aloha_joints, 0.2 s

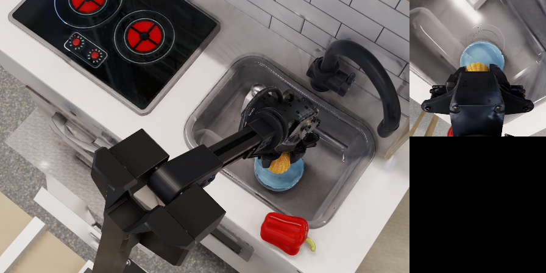R joints -8 22 18 1 50 -57, 326 -48 20, -1 0 -100, 74 -67 -1, 33. Camera 70 -106 763, 27 21 -94, 61 -79 0
[-0.146, 0.391, 0.311, 0.023, 0.874, -1.001, 0.62]

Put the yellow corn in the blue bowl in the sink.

[-0.160, 0.412, 0.309, 0.038, 0.840, -1.016, 0.27]
